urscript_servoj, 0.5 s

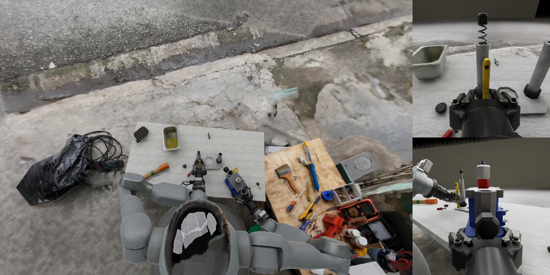R joints -61 21 -42 99 32 46 17, 313 -182 248, 76 62 -17, 63 -77 0, 81. L joints 16 -62 74 -105 -68 -19 -87, 453 54 254, 88 8 -48, 10 -100 0, 34. Camera 61 -6 1553, 39 2 -92, 8 -100 1
servoj([-1.0579, 0.3664, -0.7397, 1.7209, 0.5548, 0.8007, 0.3047]) # right
rq_move(41) # right
servoj([0.2866, -1.0752, 1.2877, -1.8310, -1.1786, -0.3390, -1.5238]) # left
rq_move(165) # left

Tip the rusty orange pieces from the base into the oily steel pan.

servoj([-1.0947, 0.3731, -0.6955, 1.7147, 0.5516, 0.7998, 0.2788]) # right
rq_move(0) # right
rq_move(255) # left
